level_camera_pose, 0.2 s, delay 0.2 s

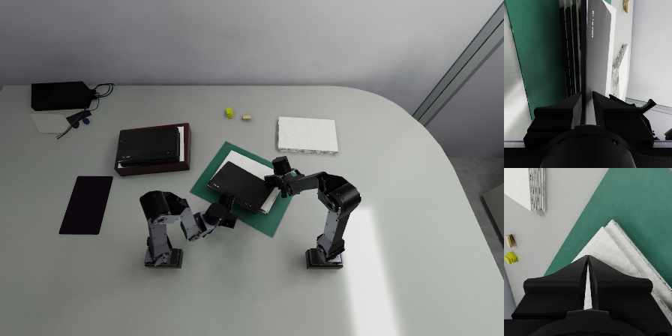R 120 987 546, -13 77 63, 15 64 -75, 0. L -64 971 427, 45 45 77, 22 -89 39, 13. Camera 1028, 1 86 50, 100 -1 0
R530747387487577563515564425000 L484743357545545577522411539013

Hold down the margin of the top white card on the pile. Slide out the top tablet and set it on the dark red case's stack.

R531741386488578561516562423000 L485736357549529582514404525000
